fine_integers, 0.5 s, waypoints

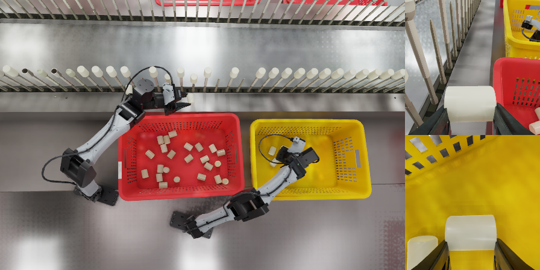R 463 -550 -55, 46 -3 -89, -10 -100 -1, 36. L 485 -42 159, 46 -84 -29, -87 -49 3, 36. Camera 202 -146 1081, 18 0 -98, 32 -95 6
46319,-55000,-5508,30373,-1547,7414,3643,48474,-4175,15940,18445,-10503,13380,3617

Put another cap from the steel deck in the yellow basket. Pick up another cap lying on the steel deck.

45385,-55566,-6404,30515,-1538,7174,3007,48960,-6612,16843,17771,-11012,13268,3140
